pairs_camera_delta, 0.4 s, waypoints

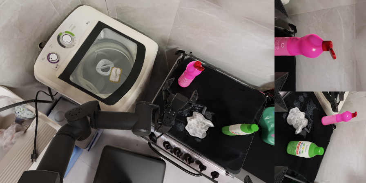R 452 288 596, -6 -63 78, 100 -8 1, 108. L 229 -43 769, 50 -72 48, 85 50 -15, 108. Camera 899, 0 -28 -96

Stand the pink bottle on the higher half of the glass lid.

L: position x=+41 y=-54 z=+43 rotation rx=+0.0 ry=+0.0 rz=-0.1 grip=-1
